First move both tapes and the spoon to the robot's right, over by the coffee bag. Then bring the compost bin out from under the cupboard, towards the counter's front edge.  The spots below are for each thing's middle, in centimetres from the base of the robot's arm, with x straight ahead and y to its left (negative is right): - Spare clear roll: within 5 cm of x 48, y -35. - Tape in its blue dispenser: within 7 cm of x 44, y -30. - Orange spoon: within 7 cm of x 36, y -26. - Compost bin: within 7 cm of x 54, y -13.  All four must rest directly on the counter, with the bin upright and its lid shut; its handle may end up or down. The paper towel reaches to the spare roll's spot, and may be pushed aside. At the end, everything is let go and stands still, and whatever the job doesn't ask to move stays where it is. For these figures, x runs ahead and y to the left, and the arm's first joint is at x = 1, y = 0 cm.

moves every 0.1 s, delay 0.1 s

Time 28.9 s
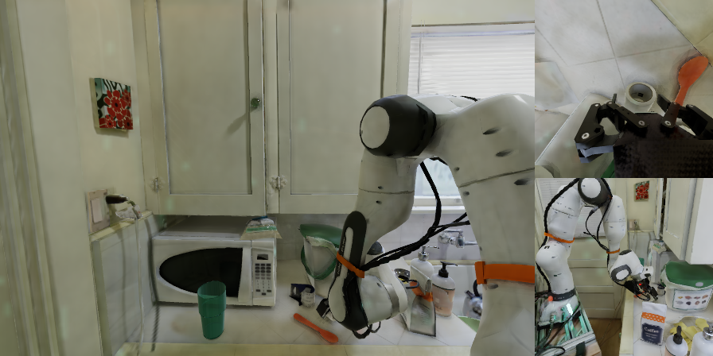C506 R554635420489587548413515452088e569489345

hold
hold
hold
R500499499500500500460
R500499499500500499460
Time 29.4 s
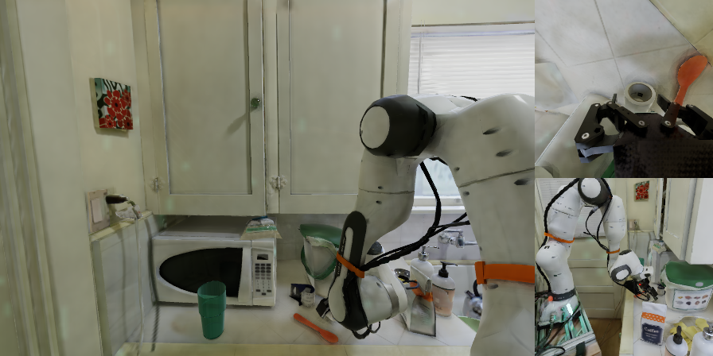C506 R554635420489587548413515453085e569489345

R500499499500500499460
R500499499500500499460
R501499499500500499460
R501499499500501499460
R502499499500501499460
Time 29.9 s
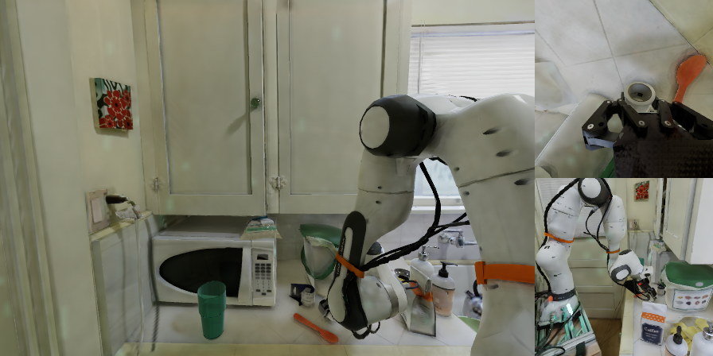C506 R553635419489587548413515453058e569489345

R503499499500501500460
R503499499
R503499499
R502499499
hold
